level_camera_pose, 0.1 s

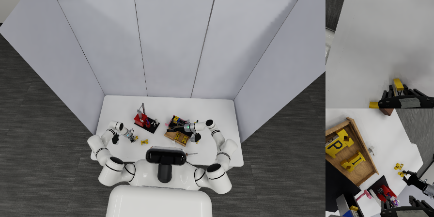R 59 1300 538, -79 59 16, -56 -59 -58, 50. L -239 1435 512, 19 98 8, -39 0 92, 28. Camera 1458, 0 88 48, 100 0 0
R515825385421559516444441442050 L440859378519598508461500592028

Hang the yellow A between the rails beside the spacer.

R514825384420558515445439443050
